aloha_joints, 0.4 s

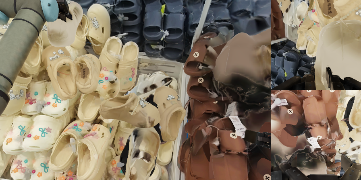R joints 45 -126 111 -94 -71 -40, 373 -366 1354, 46 2 -89, 2 100 3, 88. L joints 93 -57 58 -112 -116 -13, 799 360 1265, 33 -42 -85, -12 87 -48, 24. Camera 94 -72 1952, 51 10 -85, 20 -98 0
[1.621, -0.989, 1.016, -1.952, -2.033, -0.222, 0.28, 0.780, -2.201, 1.934, -1.649, -1.233, -0.695, 1.00]

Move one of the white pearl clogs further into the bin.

[1.622, -0.981, 1.074, -2.016, -2.035, -0.221, 0.00, 0.780, -2.201, 1.934, -1.649, -1.233, -0.695, 1.00]
